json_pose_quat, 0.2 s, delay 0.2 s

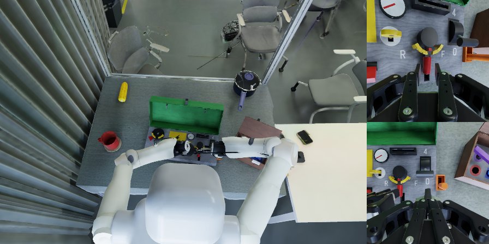R 406 -177 171, 38 -3 -93, -9 -100 0, 0. L 413 -82 94, 21 -43 -88, -8 -90 42, 27. Camera -22 -19 1273, 47 2 -88, 5 -100 1
{"right": {"position": [0.406, -0.177, 0.171], "rotation": [0.007, 0.980, -0.047, 0.192], "gripper": 0.000}, "left": {"position": [0.413, -0.082, 0.094], "rotation": [0.221, 0.969, -0.016, 0.112], "gripper": 0.027}}

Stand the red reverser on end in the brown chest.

{"right": {"rotation": [0.007, 0.980, -0.046, 0.192]}, "left": {"position": [0.413, -0.087, 0.080], "rotation": [0.220, 0.969, -0.016, 0.110]}}
